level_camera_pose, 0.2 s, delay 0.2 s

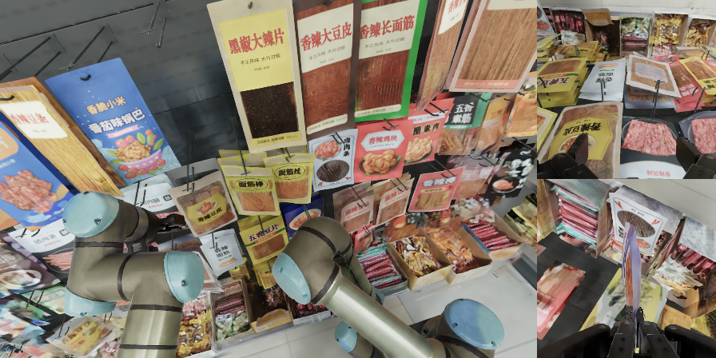R 128 1229 414, -9 60 79, -82 41 -41, 3. L -390 567 423, -13 87 48, -97 0 -25, 88. Camera 1800, -12 70 71, 98 17 0
R532807353491560579418541459003 L403642356487587548403500475088

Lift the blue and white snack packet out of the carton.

R535800358502569573405523480000
